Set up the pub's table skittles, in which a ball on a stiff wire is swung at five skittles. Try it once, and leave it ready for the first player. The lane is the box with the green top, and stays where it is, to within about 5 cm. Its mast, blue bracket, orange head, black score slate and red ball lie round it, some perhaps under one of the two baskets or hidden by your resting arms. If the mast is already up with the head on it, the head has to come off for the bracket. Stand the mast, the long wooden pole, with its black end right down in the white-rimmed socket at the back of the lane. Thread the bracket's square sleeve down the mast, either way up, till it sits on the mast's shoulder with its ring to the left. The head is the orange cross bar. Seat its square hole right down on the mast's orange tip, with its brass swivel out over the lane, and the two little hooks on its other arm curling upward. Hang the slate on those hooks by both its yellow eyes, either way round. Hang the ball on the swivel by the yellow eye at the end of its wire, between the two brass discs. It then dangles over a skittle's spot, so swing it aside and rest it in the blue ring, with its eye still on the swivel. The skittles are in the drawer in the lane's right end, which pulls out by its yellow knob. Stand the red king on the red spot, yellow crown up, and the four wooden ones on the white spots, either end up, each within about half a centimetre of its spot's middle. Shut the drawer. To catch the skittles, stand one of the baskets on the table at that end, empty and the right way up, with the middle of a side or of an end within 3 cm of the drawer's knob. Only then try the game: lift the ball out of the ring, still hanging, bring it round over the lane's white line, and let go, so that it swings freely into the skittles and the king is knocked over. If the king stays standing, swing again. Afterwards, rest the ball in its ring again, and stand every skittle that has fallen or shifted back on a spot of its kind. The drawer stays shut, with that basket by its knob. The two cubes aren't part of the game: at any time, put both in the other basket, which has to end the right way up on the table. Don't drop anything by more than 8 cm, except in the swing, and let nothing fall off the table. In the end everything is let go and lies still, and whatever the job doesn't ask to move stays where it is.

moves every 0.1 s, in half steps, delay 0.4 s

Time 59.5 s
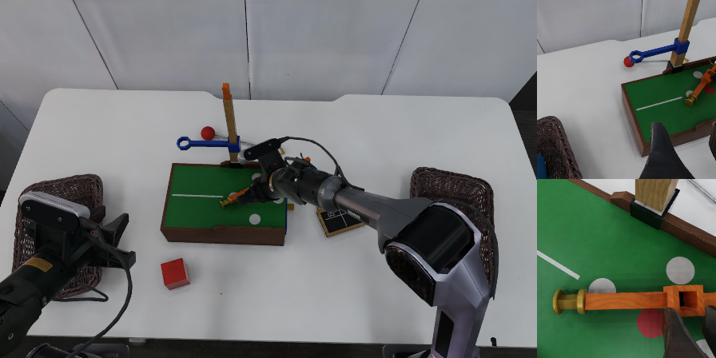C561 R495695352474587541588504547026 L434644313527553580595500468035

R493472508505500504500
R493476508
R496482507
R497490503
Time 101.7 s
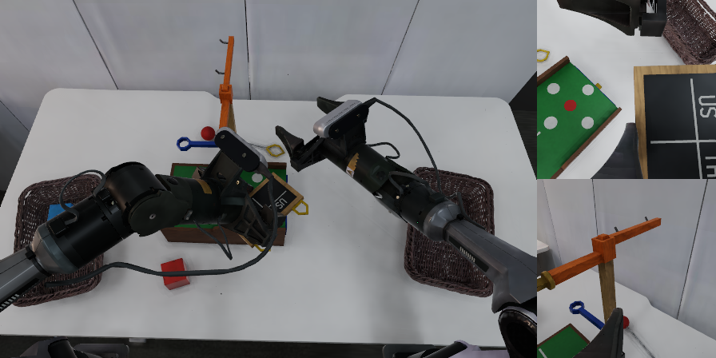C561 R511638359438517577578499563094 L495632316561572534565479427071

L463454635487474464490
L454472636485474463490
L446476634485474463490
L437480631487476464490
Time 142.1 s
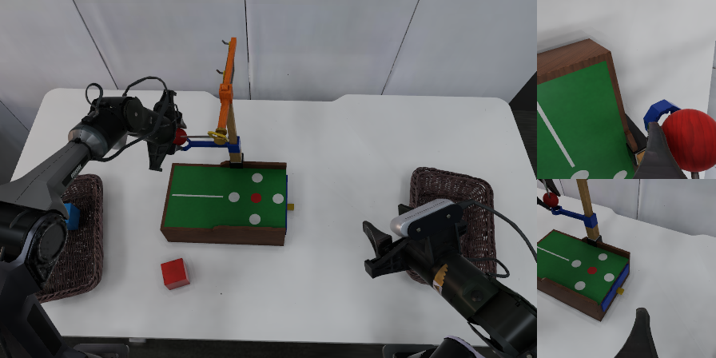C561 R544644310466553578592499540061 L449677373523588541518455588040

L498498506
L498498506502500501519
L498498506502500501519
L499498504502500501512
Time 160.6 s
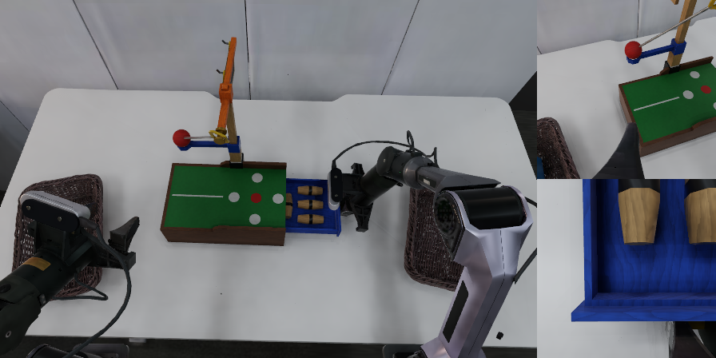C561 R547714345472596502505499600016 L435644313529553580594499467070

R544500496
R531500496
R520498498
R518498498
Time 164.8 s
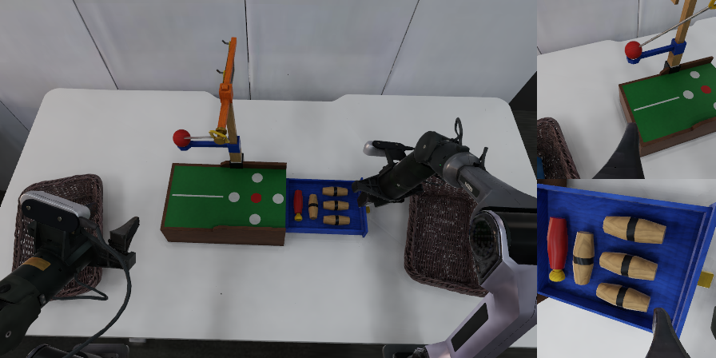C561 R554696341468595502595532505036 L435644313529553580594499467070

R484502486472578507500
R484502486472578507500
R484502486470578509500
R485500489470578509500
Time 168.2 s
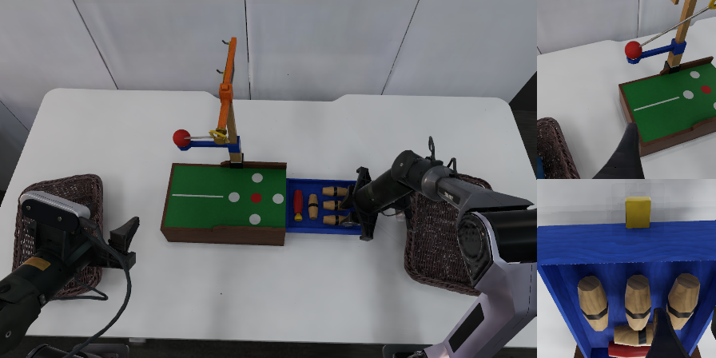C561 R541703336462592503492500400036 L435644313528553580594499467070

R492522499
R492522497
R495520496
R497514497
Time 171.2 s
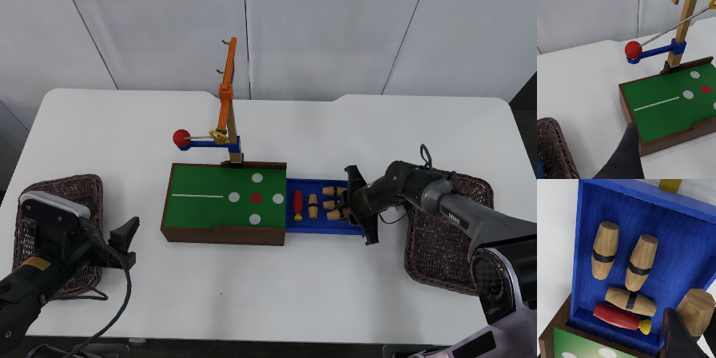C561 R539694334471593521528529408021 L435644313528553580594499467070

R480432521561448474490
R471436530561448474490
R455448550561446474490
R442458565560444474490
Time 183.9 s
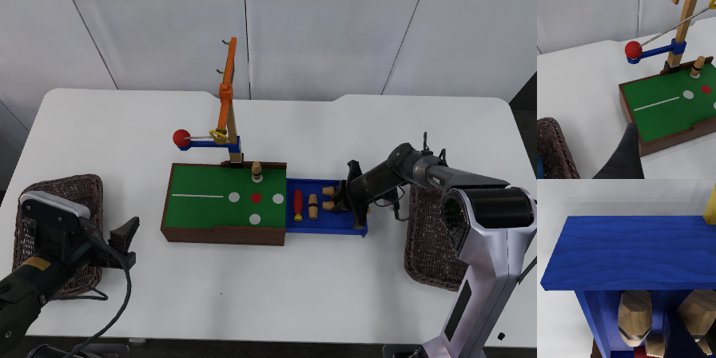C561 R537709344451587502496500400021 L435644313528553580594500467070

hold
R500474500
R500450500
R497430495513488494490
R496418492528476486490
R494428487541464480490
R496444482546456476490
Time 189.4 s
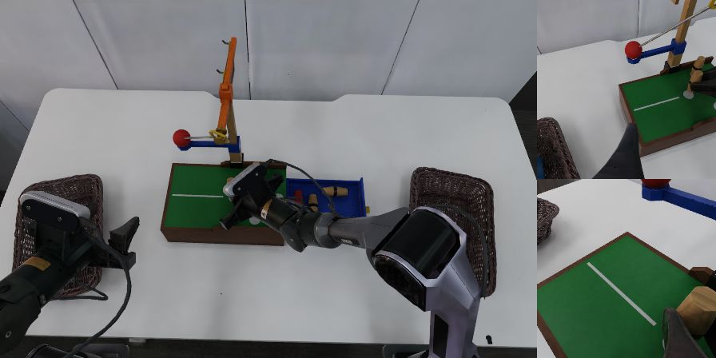C561 R477689349438548562572501570021 L435644313528553580594500467070

R503528497494500498490
R503524499
R503522499
R503522499
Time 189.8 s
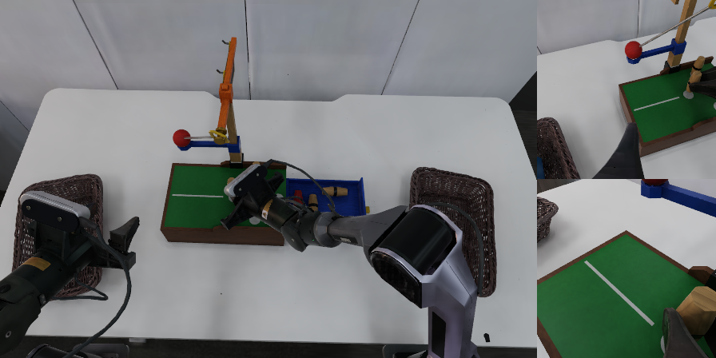C561 R477691349438549562571501570021 L435644313528553580594500467070

R501520498
R501518496
R503516499
R503516499
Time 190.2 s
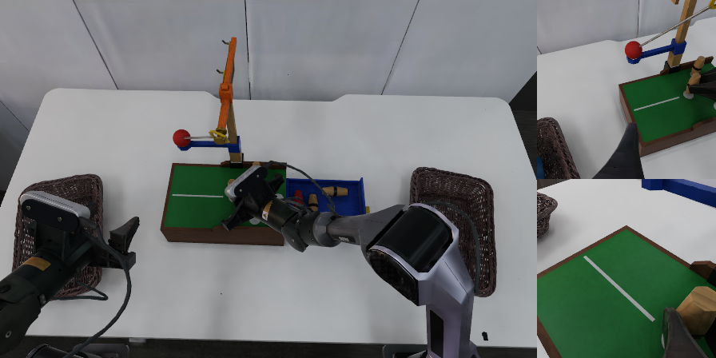C561 R477692349438549562571501570021 L435644313528553580594500467070

R503516497496502499517
R501512498496502499517
R503508499498500499514
R502506501
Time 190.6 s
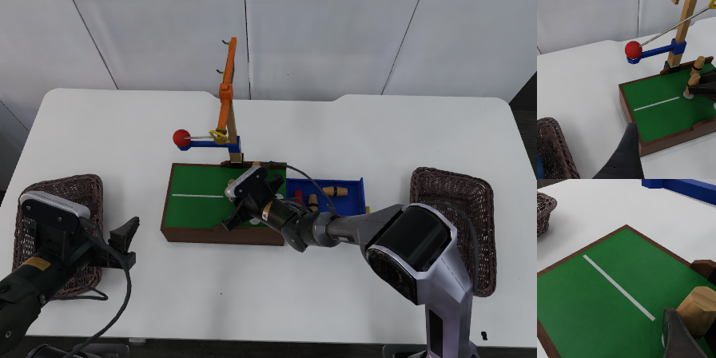C561 R477693349438549562571501570021 L435644313528553580594500467070

hold
hold
hold
hold
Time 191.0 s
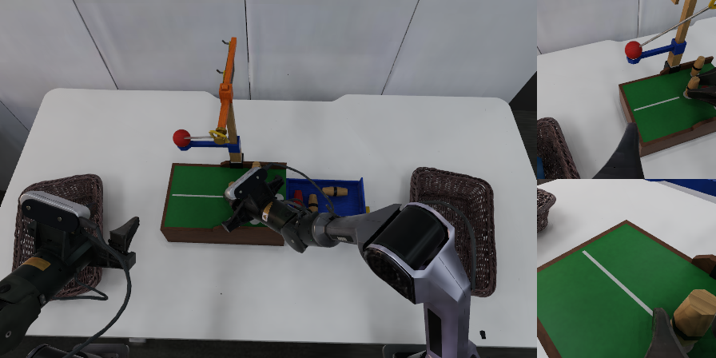C561 R477694349439550561571502570037 L435644313528553580594500467070

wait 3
R510480489
R521460475
R534434463
R542418457498500499500
R552402452494500500500
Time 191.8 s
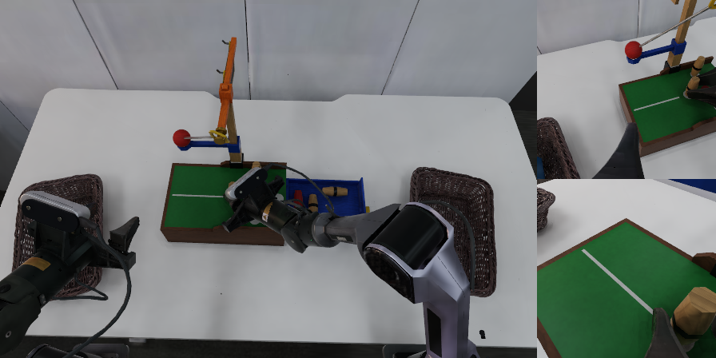C561 R478694349439550561571502570037 L435644313528553580594500467070

R559392446492500499500
R569392439490502499500
R579398434491502497500
R595412433491506495500
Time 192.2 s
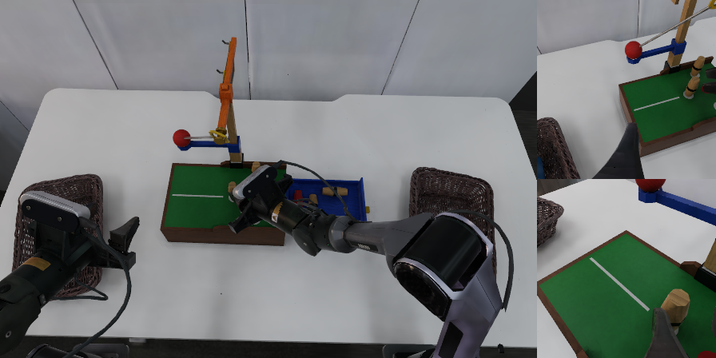C561 R483681343438549561571502570037 L435644313528553580594500467070

R604422430492510493500
R614434431494514492500
R621444431495518490500
R628458434497524490500
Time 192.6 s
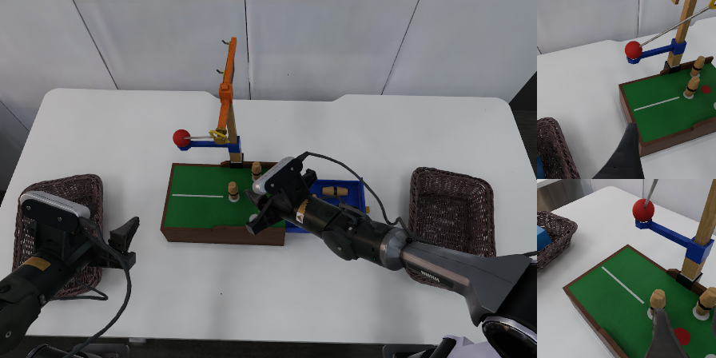C561 R495661334438551560572506569037 L435644313528553580594500467070

R636468436499528491500
R631480443499530491500
R623488449500530494500
R605498458498528493500
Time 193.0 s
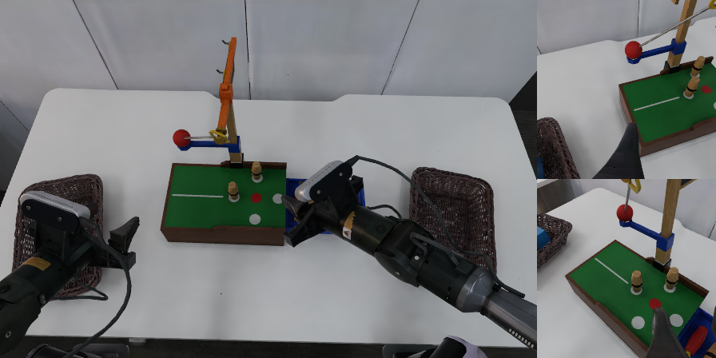C561 R513648323445553565578504563037 L435644313528553580594500467070

R593506464497526495500
R573508472497520497500
R559508476499516497500
R537506485499510497500
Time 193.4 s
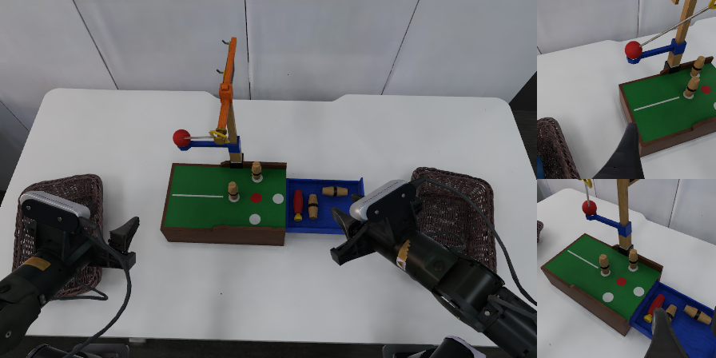C561 R533644314457553573587501550037 L435644313528553580594500467070

R518510489497504497500
R508510494
R506508496
R506508496
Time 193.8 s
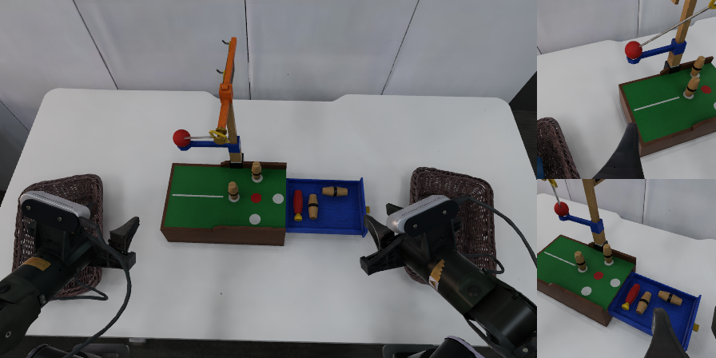C561 R543643311465552578591501541037 L435644313528553580594500467070

R504508495
R504508495
R501506496
hold
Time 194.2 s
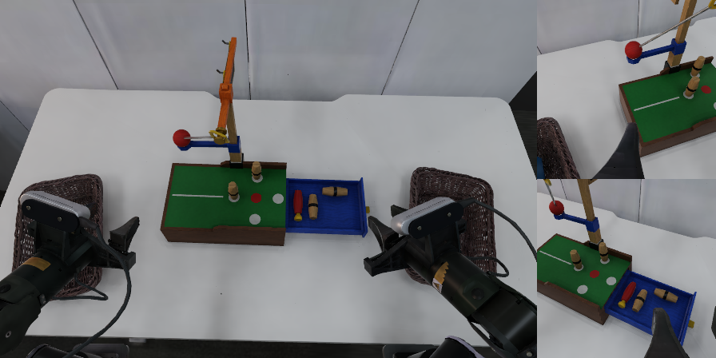C561 R543643310465552578592501540037 L435644313528553580594500467070

hold
hold
L509488510502508511495
L517478518504516520495
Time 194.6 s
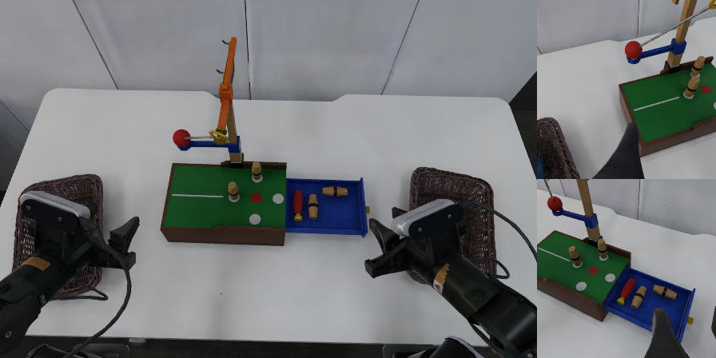C561 R544644310466553578592500540037 L435644313528553580594500467070

L533460532507528534489
L545452541510538544492
L560450548514546553487
L567452552514550558490
L574458555515552560486
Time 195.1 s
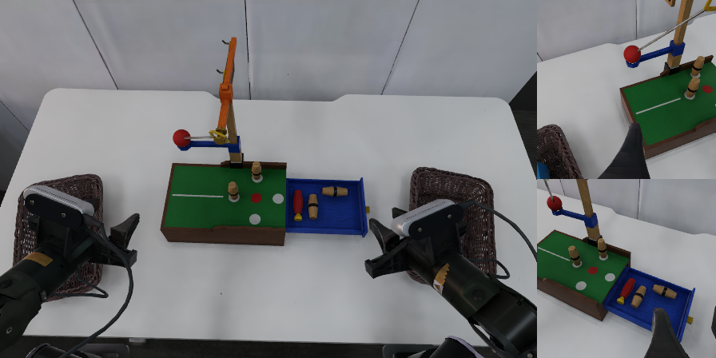C561 R544644310466553578592500540037 L437640315530553579592508461061

L579462554515552560490
L588470553517552561489
L592474552518552559493
L597488550518552559500
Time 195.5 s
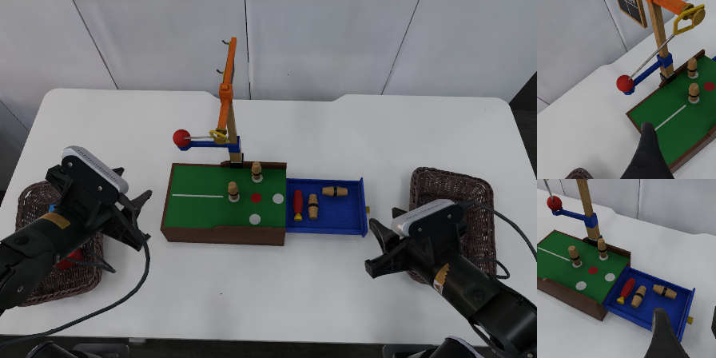C561 R544644310466553578592500540037 L447631324534557575571537440044

L600494547520552560500
L603514544517550561500
L601532545517548563500
L598556542512548563500
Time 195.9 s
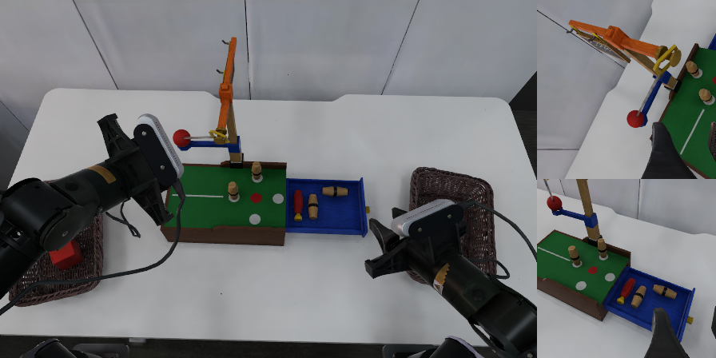C561 R544644310466553578592500540037 L461628332536561571540558429033

L596572541510548565500
L594586534509548566500
L592592527510548565500
L590598520510548565500
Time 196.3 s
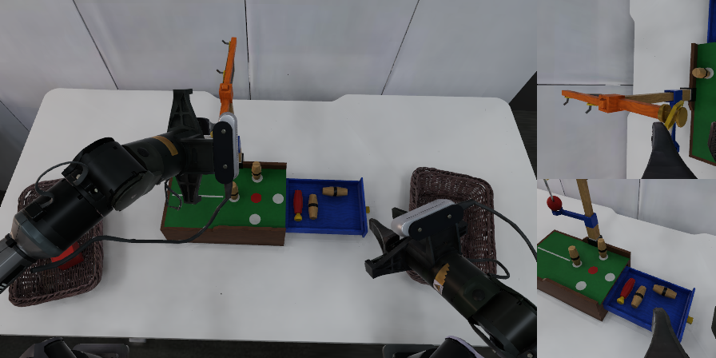C561 R544644310466553577592500540037 L480631342534567566491572431033

L589602518510550565500
L585608510510550563500
L583612505510552563500
L579616497510552563500
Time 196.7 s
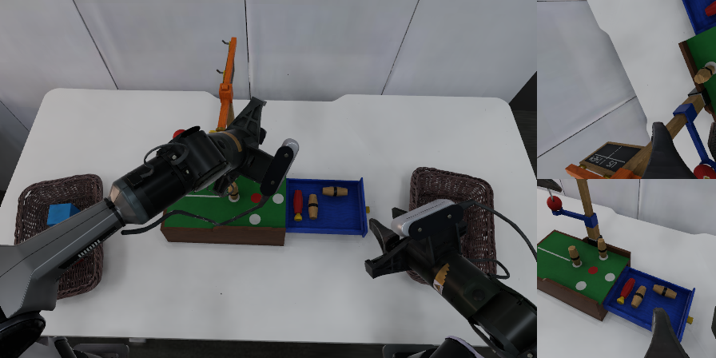C561 R544644310466553577592500540037 L495646347526575560449564443033

L577616492510552563500
L566612486510548558500
L558606484509544554500
L544592483507538547500
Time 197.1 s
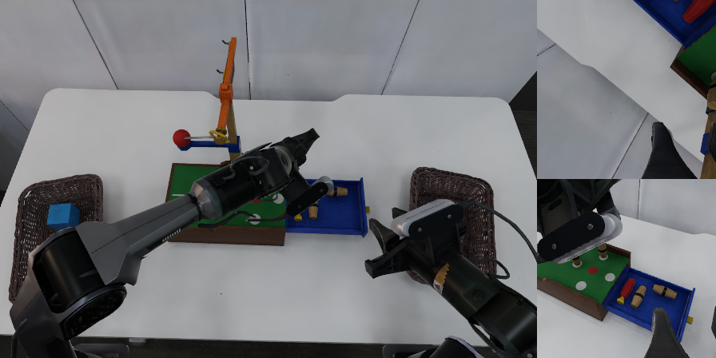C561 R544644310466553577592500540037 L510665349517580558416543466033

L536580482507534541500
L526560486505526534500
L519548487506522527500
L509528492504512518500
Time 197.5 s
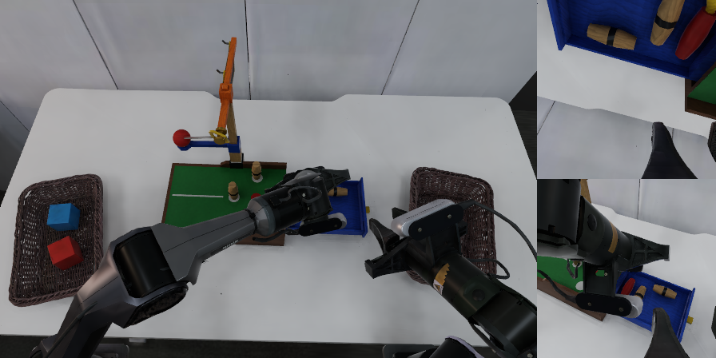C561 R544644310466553577592500540037 L520683347509581558402517491033

L502512494502506511500
L499502497502502507500
hold
hold
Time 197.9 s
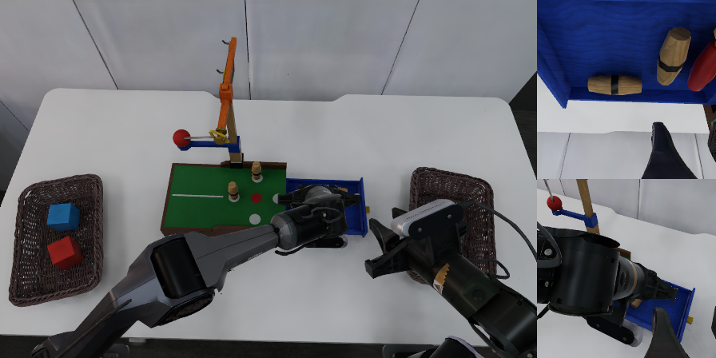C561 R544644310466553577592500540037 L524692345506581558400504504033

L497502497
L497502497
hold
hold
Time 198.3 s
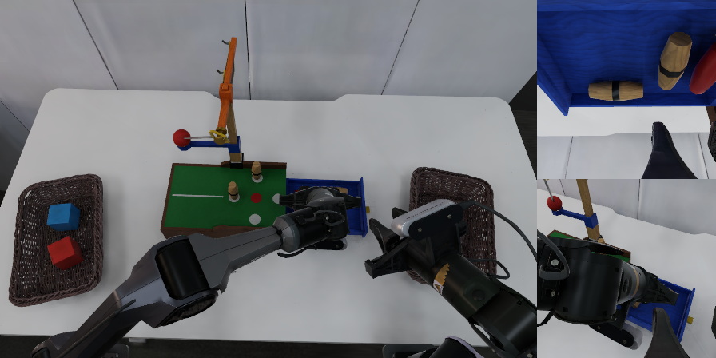C561 R544644310466553577592500540037 L525693345505581559400502505033

hold
hold
L501518496
L503538492
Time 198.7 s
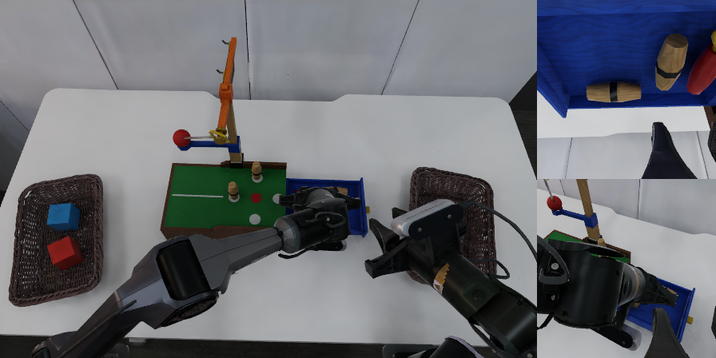C561 R544644310466553577592500540037 L524693344504581559400500506033

L503554491
L501560490
L503552491
L502534494
L503526499499498497500
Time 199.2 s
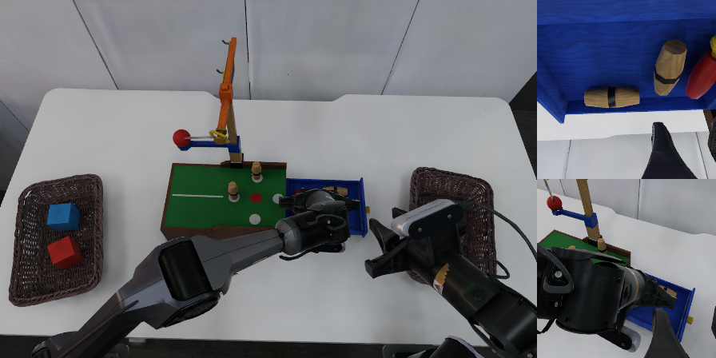C561 R544644310466553577592500540037 L524696344502580559400499505033

L503524503
L503524505
L504520506
L504514508500498494500
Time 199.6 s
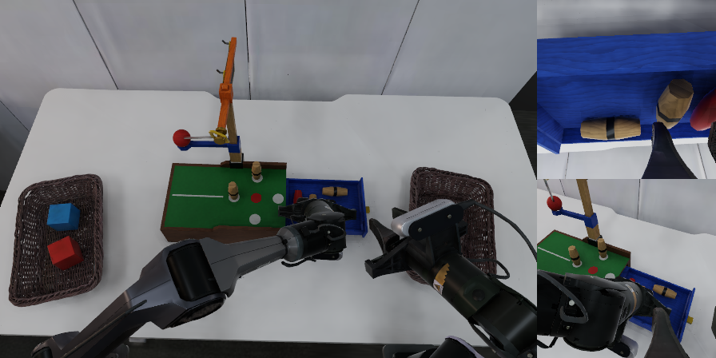C561 R544644310466553577592500540037 L524703343502581559400498505033

L505514510500498494500
L502514511
L501514511
L501508511
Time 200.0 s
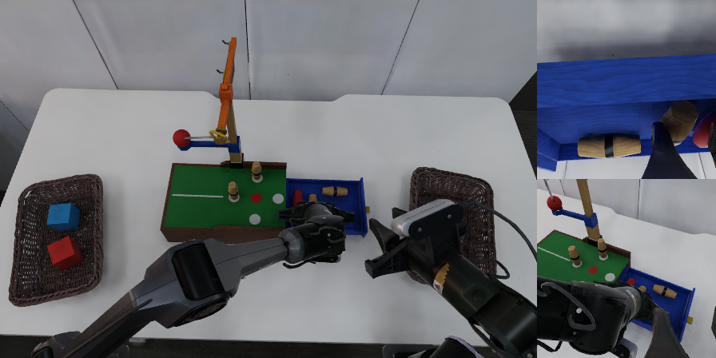C561 R544644310466553577592500540037 L524707343501581559400497505033

L501502509
L501498509
L501498509
L501498509499498496467
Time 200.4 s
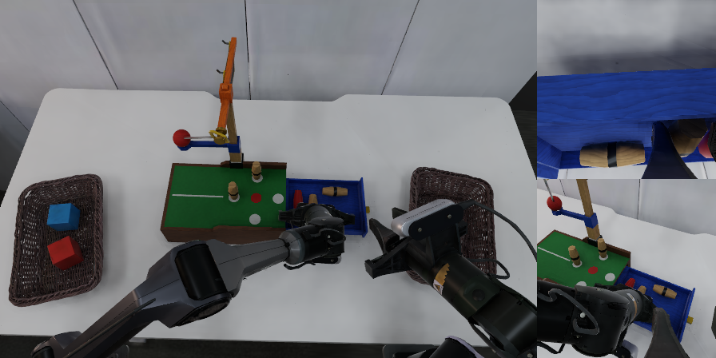C561 R544644310466553577592500540037 L524709343502581559400498506033

L499500508499498496467
L501500504501500498479
L500500500500500500480
L499502497500500500480
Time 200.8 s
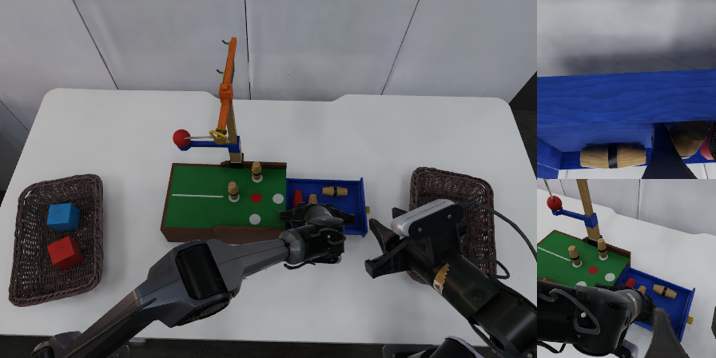C561 R544644310466553577592500540037 L524709343502581559400499506021

L498500499
hold
hold
hold
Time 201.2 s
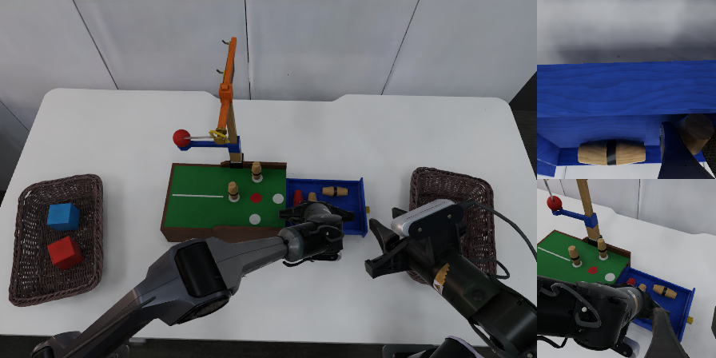C561 R544644310466553577592500540037 L524709344503581559400500505021

L498476499
L498450499
L496428494494490485490
L492414491488478473490
L488422485481466458490
L482438483475458449490
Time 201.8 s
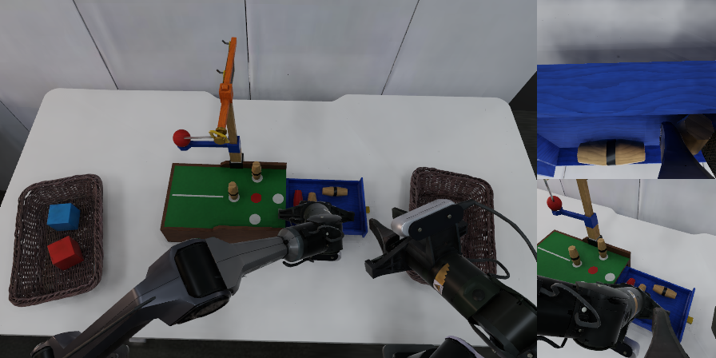C561 R544644310466553577592500540037 L524708344503581559400500505021

L479450482472452446490
L486450480472452444490
L488448479472450444490
L488444479475450443490
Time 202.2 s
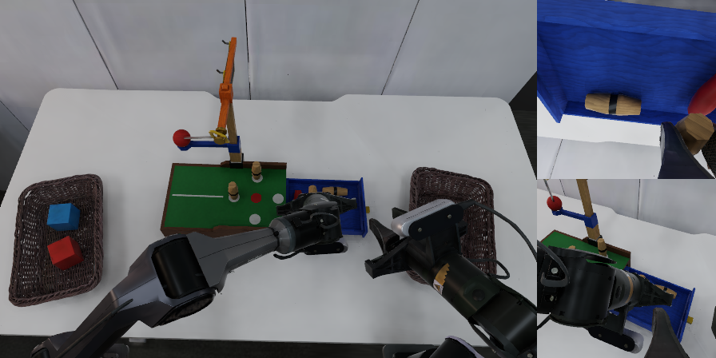C561 R544644310466553577592500540037 L523696343508583555401514493021

L486442478475450443490
L486442480473450442490
L484446484472450444490
L484450486472448444490
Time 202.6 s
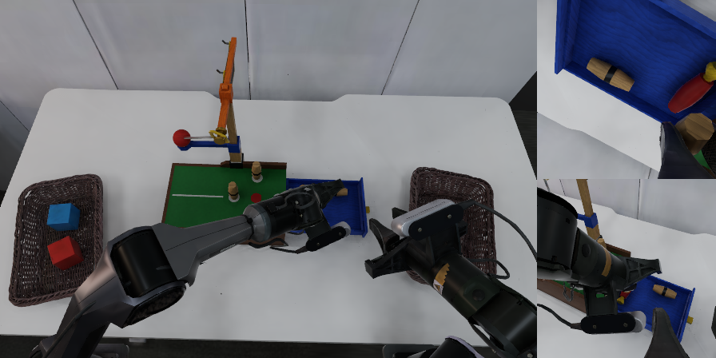C561 R544644310466553577592500540037 L519688340520586546418540460021

L485464489472448444490
L485478493472446444490
L484496497474446445490
L483510501474446445490
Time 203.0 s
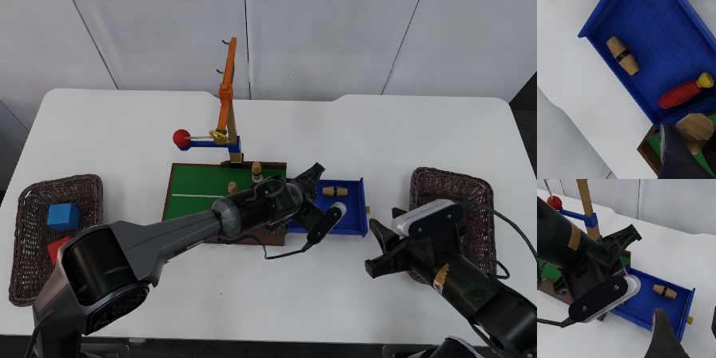C561 R544644310466553577592500540037 L515681337532585542446553434021

L478516503474446445490
L475516504474446445490
L471512505477446444490
L468508506477444444490
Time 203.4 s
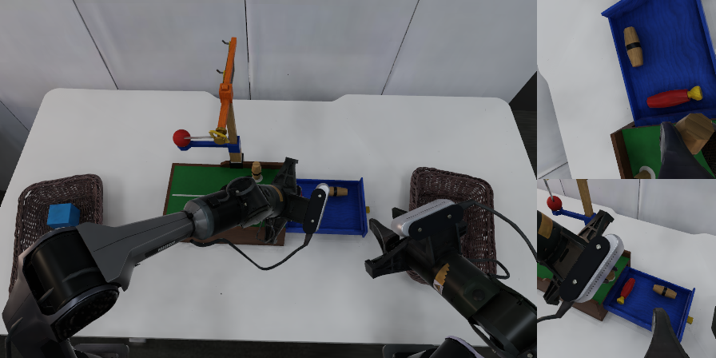C561 R544644310466553577592500540037 L511681335542581542484552416021

L462504506477444444490
L458500507479446444490
L458496505480450447490
L459492503483456452490
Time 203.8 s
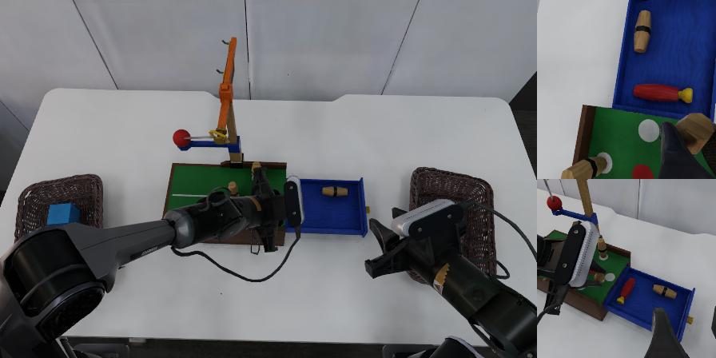C561 R544644310466553577592500540037 L505687335550574545522539410021

L465488505487462458490
L467486504489466463490
L473486506493472470490
L477484505494476475490
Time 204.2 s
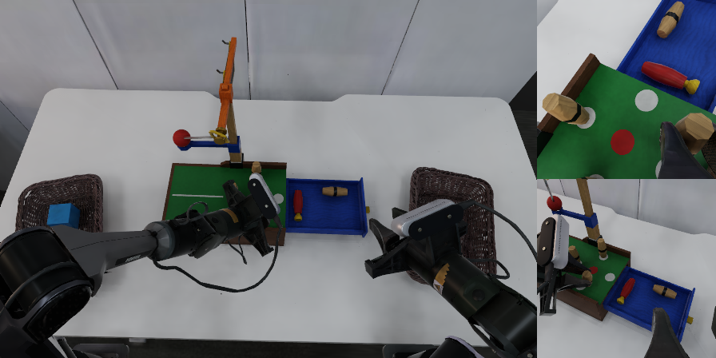C561 R544644310466553577592500540037 L497690334554568550552520417021

L489484507498484482490
L496484507500490487490
L501484509503494492490
L502486507502496494490
